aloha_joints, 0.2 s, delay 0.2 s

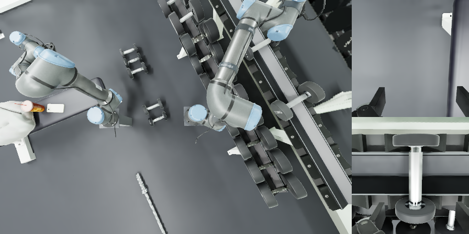R joints -115 -90 -78 -89 80 37, 413 -737 930, 12 -24 -96, -90 -44 0, 88. L joints -37 -105 -106 -59 90 120, 436 703 604, 0 0 -100, -93 -37 0, 87. Camera -127 -185 1708, 10 -1 -99, -3 -100 1
[-0.652, -1.832, -1.858, -1.022, 1.565, 2.093, 1.00, -2.004, -1.573, -1.369, -1.554, 1.402, 0.651, 1.00]

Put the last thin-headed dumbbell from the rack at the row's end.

[-0.652, -1.832, -1.858, -1.022, 1.565, 2.093, 1.00, -2.015, -1.584, -1.430, -1.482, 1.403, 0.642, 1.00]
